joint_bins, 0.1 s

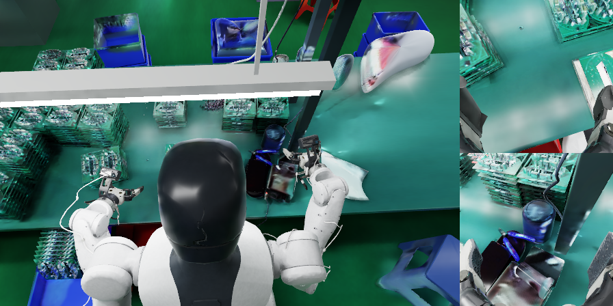R joints -86 -76 122 -127 -49 -27 60, 455 -357 280, 93 24 -27, 25 -97 0, 120. L joints 109 -80 -122 -134 51 -30 -60, 361 341 189, 80 -23 -55, -28 -96 -1, 120. Camera -111 -48 1216, 50 -3 -87, -5 -100 0

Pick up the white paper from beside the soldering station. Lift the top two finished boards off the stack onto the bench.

129 130 129 130 129 129 131 245 129 127 128 128 133 126 132 255
